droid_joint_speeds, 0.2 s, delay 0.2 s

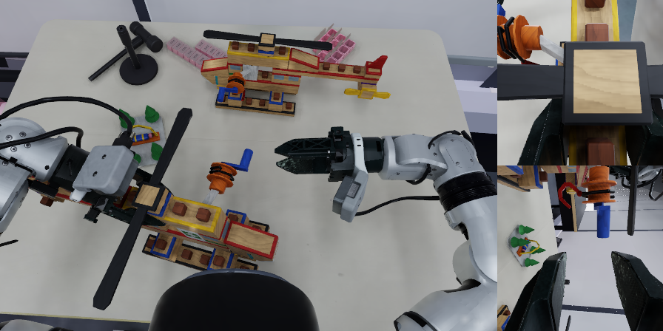R joints -84 -71 76 25 2 -77 0, 275 -52 264, 2 99 -14, 6 14 99, 34. L joints -94 95 -64 -9 -70 17 -89, 195 108 274, -22 -78 -58, -96 28 -1, 31. Camera 63 -5 700, 42 1 -91, 1 -100 0

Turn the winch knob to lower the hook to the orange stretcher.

[-0.13, -0.04, 0.12, -0.16, 0.15, 0.14, 0.14, 0.58, 0.00, 0.00, 0.00, 0.00, 0.00, 0.00, 0.00, 1.00]
